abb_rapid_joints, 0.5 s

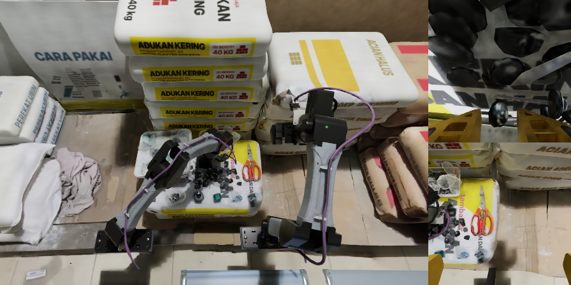R joints -13 76 97 -83 -5 -11, 273 -316 381, 47 -2 -88, 0 -100 2, 93. L joints -46 149 115 -71 -15 44, 326 -6 21, 2 35 -94, -100 3 -1, 24. Camera -113 -43 1036, 48 -3 -88, -2 -100 2
T_ROB_R: MoveAbsJ [-12.5,76.1,97.0,-83.0,-4.8,-11.5], vmax, fine, tool0;
T_ROB_R: g_MoveTo 93.0;
T_ROB_L: MoveAbsJ [-46.3,148.6,115.4,-71.1,-14.7,43.6], vmax, fine, tool0;
T_ROB_L: g_MoveTo 24.1;

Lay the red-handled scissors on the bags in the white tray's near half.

T_ROB_L: MoveAbsJ [-46.3,148.2,115.9,-71.2,-14.8,43.6], vmax, fine, tool0;
T_ROB_L: g_MoveTo 21.2;
